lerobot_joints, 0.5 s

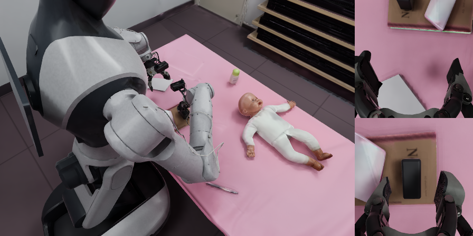R joints -55 -68 37 -94 -54 -32 65, 355 23 73, 6 50 -87, 99 -12 0, 68. L joints 74 -32 -57 -105 64 -53 -19, 322 187 122, 9 -65 -75, -100 -4 -8, 103. Camera -83 -490 900, 36 47 -81, 79 -61 0
{"right_j1.pos": -54.5, "right_j2.pos": -67.9, "right_j3.pos": 36.9, "right_j4.pos": -93.6, "right_j5.pos": -54.3, "right_j6.pos": -32.3, "right_j7.pos": 65.2, "right_grip.pos": 57, "left_j1.pos": 74.2, "left_j2.pos": -32.0, "left_j3.pos": -57.5, "left_j4.pos": -105.4, "left_j5.pos": 64.4, "left_j6.pos": -53.4, "left_j7.pos": -19.0, "left_grip.pos": 85}

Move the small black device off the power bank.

{"right_j1.pos": -55.8, "right_j2.pos": -68.8, "right_j3.pos": 35.3, "right_j4.pos": -88.2, "right_j5.pos": -59.0, "right_j6.pos": -33.7, "right_j7.pos": 58.9, "right_grip.pos": 53, "left_j1.pos": 70.0, "left_j2.pos": -29.0, "left_j3.pos": -51.4, "left_j4.pos": -105.3, "left_j5.pos": 63.5, "left_j6.pos": -50.5, "left_j7.pos": -16.4, "left_grip.pos": 84}
